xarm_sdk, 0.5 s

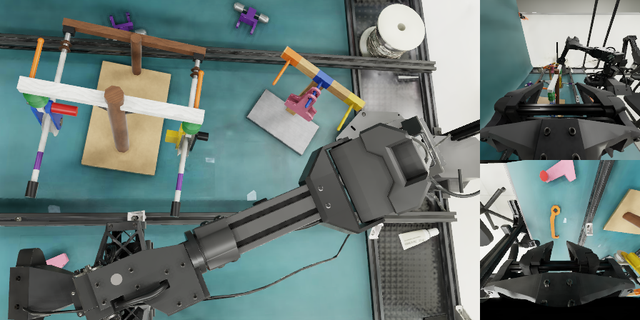R -200 0 111, 3 -16 -99, 100 4 2, 32. L 1 178 285, 1 -100 -1, -100 -1 0, 80. Camera -171 -3 758, 22 -22 -95, -3 -97 22
right.set_servo_cartesian([-199.7, 0.2, 110.8, 178.7, 9.4, 91.8])
right.set_gripper_position(337)
left.set_servo_cartesian([1.2, 178.4, 284.6, 162.8, -89.3, -72.2])
left.set_gripper_position(850)

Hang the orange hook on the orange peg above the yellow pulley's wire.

right.set_servo_cartesian([-221.7, 0.7, 82.7, 179.2, 14.7, 91.3])
right.set_gripper_position(330)
left.set_servo_cartesian([1.2, 178.4, 284.7, 162.6, -89.3, -72.0])
